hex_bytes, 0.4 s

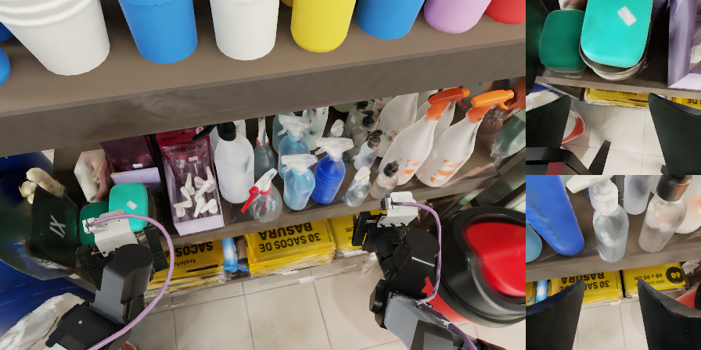R 251 739 312, -7 31 95, 100 1 7, 57. L -259 716 227, -32 47 82, 94 5 34, 86. Camera 816, 2 87 49, 100 -2 0

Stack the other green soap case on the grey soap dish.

80080080080080080056B76D6228B87857D981F132
